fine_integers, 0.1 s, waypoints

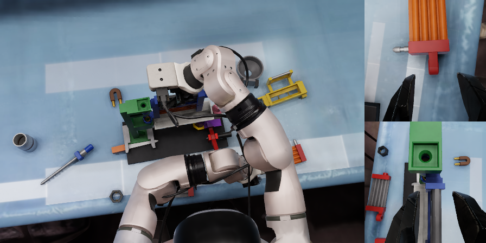R 347 54 236, -5 61 -79, 100 8 0, 34. L 201 -158 38, 7 -42 -90, -98 -19 1, 46. Camera 86 37 952, 28 -3 -96, -10 -100 0
34725,5441,23579,-17578,-19034,-6069,3420,20077,-15809,3799,21783,-17840,4764,4595

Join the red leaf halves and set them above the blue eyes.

34673,5465,23560,-17548,-19011,-6009,3414,20477,-16305,2670,21909,-17759,4792,2831
